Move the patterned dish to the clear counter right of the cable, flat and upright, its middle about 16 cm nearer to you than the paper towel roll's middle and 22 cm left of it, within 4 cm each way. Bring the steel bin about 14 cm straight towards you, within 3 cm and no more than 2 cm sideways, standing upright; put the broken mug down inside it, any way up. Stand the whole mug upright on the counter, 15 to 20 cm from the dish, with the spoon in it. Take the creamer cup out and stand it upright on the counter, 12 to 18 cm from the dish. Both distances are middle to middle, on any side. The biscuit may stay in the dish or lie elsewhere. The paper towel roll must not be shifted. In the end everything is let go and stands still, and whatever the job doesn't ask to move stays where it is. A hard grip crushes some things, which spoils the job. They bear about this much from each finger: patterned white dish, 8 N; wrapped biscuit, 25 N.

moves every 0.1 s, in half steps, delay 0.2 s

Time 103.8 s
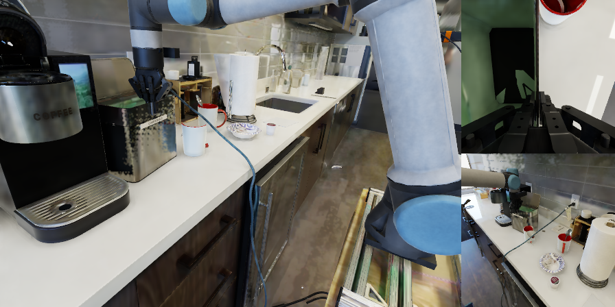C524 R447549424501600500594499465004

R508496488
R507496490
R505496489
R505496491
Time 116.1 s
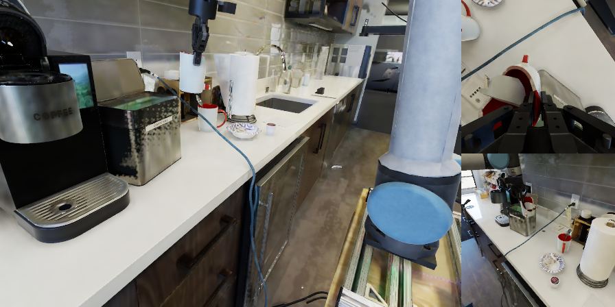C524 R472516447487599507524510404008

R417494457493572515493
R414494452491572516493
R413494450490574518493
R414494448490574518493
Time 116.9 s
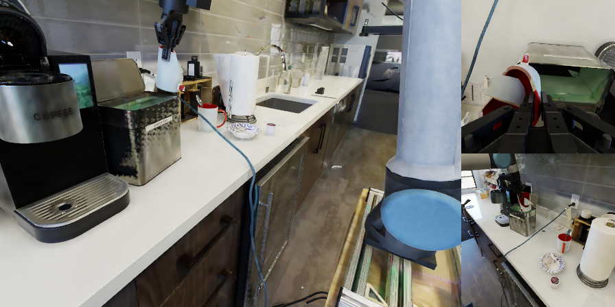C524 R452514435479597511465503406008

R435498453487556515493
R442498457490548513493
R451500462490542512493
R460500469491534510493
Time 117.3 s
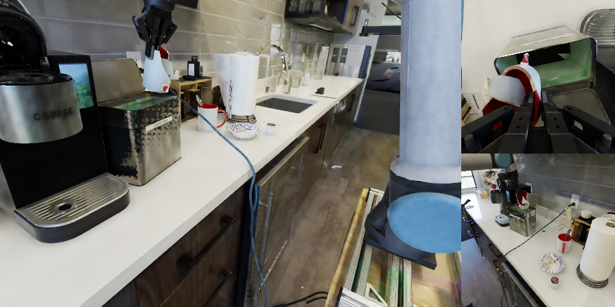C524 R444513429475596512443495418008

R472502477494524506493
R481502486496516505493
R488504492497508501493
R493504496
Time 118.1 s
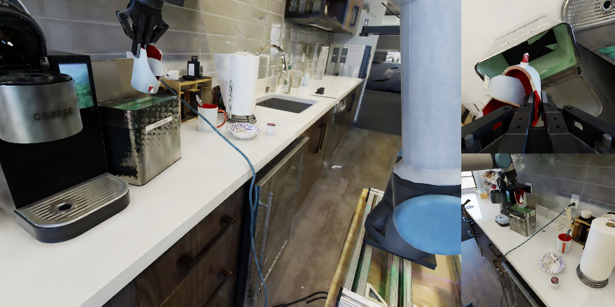C524 R439512425472595513431490428008

hold
hold
hold
hold
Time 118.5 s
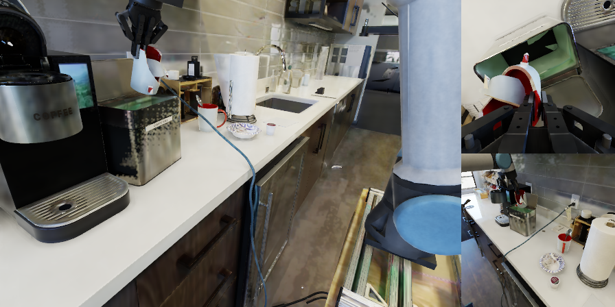C524 R439513425473596512431490428008

hold
R497510501499500497493
R494522500497500495493
R491534501498500493493
R487540502497500491493
R487544502497500491493
R489538503497500491493
R489540501497500491493
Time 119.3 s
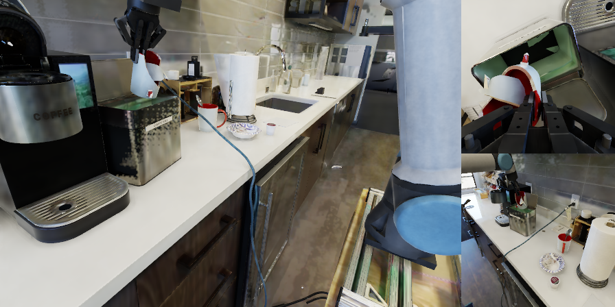C524 R438517425476596511431491428008

R489540501497500491493
R490544499497500491493
R490546499495500490493
R490548499495500488493
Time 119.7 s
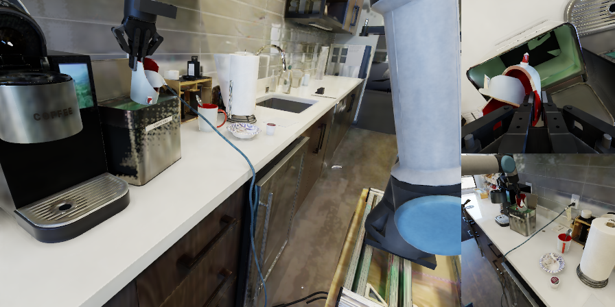C524 R436522425480597510431493428008

R491548501495500488493
R491548501495500488493
R492548500497500491493
R494548500496500492493
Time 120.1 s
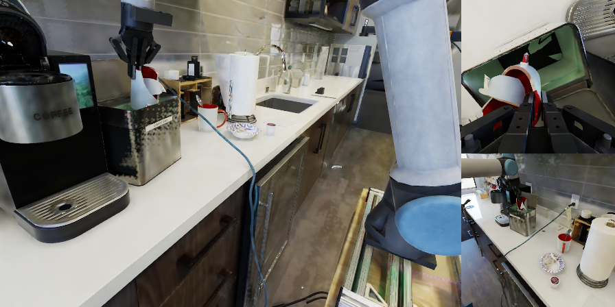C524 R435527425485598508431495428008

R494550498498500493493
R496550499498500493493
R497552497498500493493
R499554497498500493493
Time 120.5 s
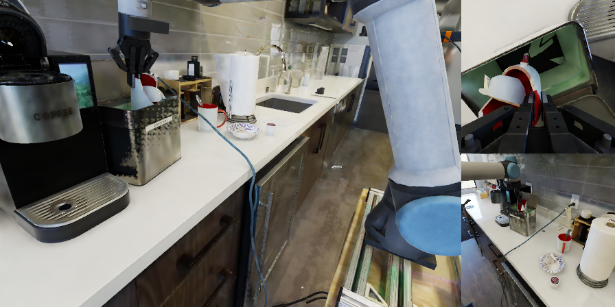C524 R434533425488599507431496428008

R499554497498500493493
R499554497
R499554497
R499554496
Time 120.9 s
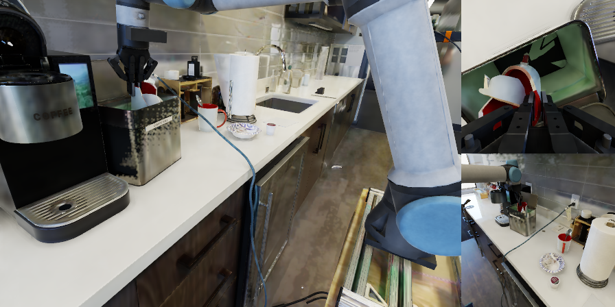C524 R434538425490599506431497428008

R499554496499500497493
R499556496497500495493
R499556496
R499556496
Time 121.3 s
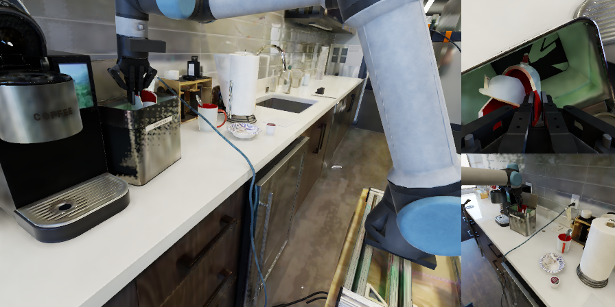C524 R434544425491599505431498428008

R499554496
R499554497
R499554497
R499552497
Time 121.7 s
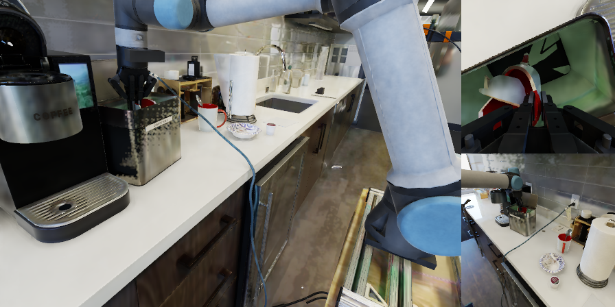C524 R433550424493600505431498428008

R499550497
R501548498
R501544498
R501540498
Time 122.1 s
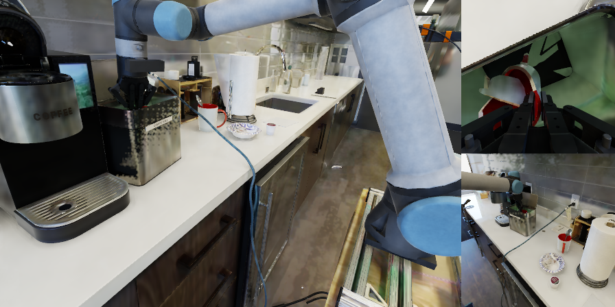C524 R433556424493600505431498428008

R501536498
R501534498
R501530498
R501528498
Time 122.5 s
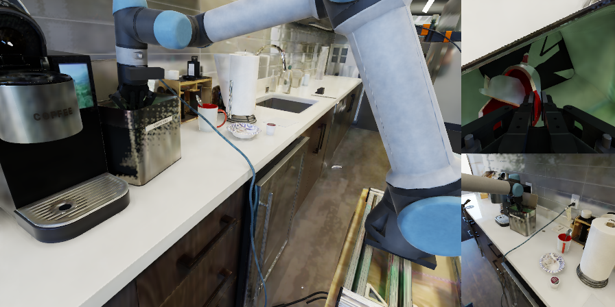C524 R433560424493600505431498428008

R501526498
R501524498
R501522498
R501522498
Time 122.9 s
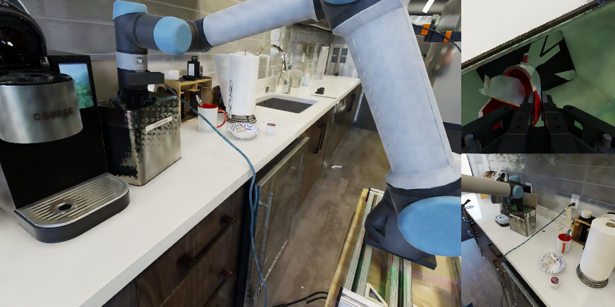C524 R433562424493600505431498428008

R501520498
R501518498
R501518498
R501516498
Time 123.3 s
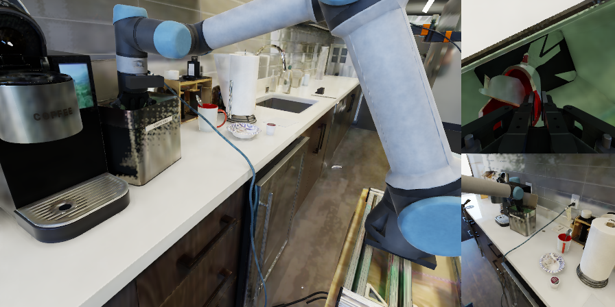C524 R433564424493600505431498428008

R501516498
R501514498
R503514499
R503514499
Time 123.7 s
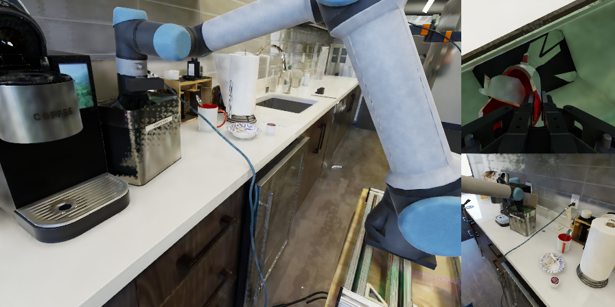C524 R432566424493600505431498428008

R503514499
R501514498
R501514498
R501514498
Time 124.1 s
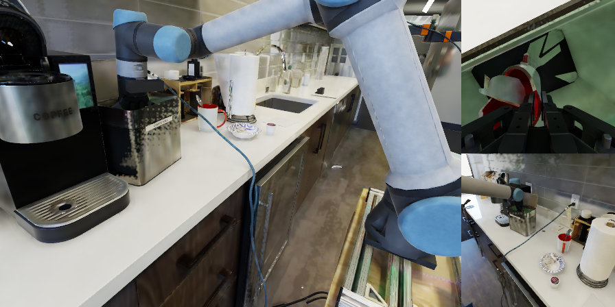C524 R432567424493600505431498428008

R503514499
R503512499
R503510499
R503508499
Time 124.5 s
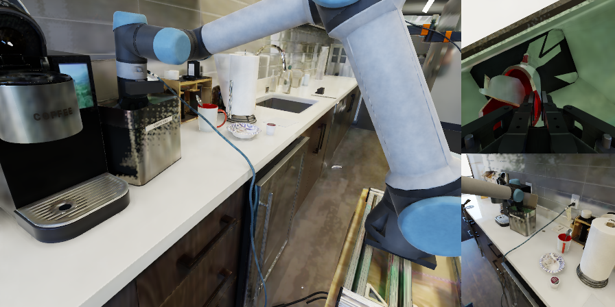C524 R432568424493600505431498428008

R503506499
R503506499
R501504498
hold
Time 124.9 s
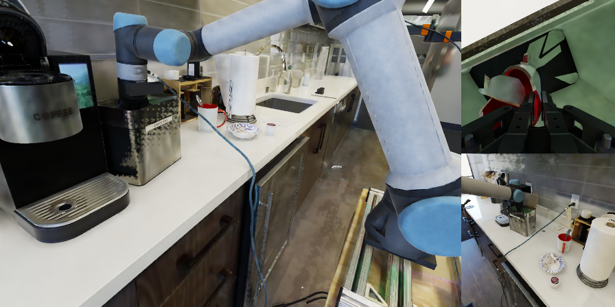C524 R432568424493600505431498428008

hold
hold
hold
R500498500500500500540
R500496500500500500540
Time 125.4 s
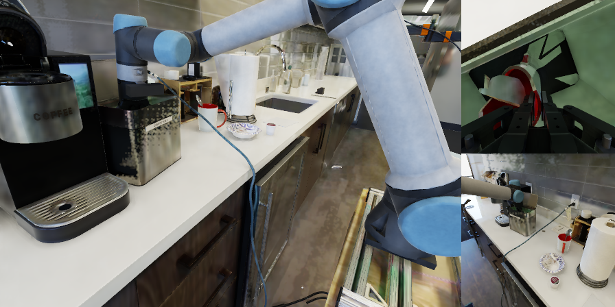C524 R433569424493600504431499428008

R500468500500500500540
R500440500500500500540
R505406506500500500540
R510380509500500500540
